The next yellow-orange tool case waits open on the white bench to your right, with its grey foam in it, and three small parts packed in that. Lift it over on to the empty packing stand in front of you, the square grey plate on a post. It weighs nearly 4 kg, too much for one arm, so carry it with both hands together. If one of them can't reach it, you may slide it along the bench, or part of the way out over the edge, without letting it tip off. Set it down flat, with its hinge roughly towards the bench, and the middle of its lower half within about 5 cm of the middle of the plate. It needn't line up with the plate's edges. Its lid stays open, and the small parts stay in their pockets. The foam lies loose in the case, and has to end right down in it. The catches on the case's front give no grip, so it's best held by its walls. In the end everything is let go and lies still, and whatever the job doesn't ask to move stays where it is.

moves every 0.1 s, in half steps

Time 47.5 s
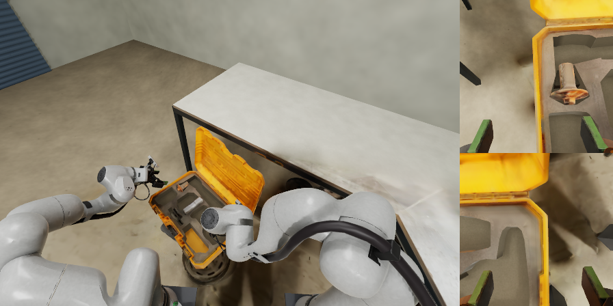C548 R511745350526592530569503428091e570605289 L412743421550572547567502426091e366643291

hold
hold
hold
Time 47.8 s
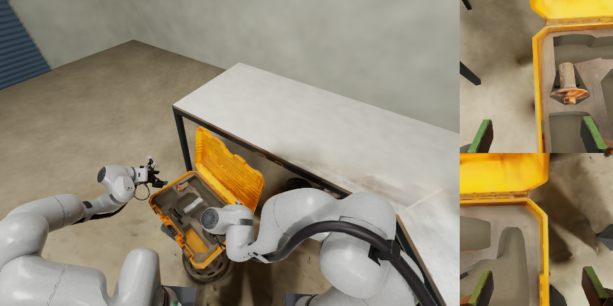C548 R511745350526592530569503428091e570605289 L412743421550572547567502426091e366643291

done
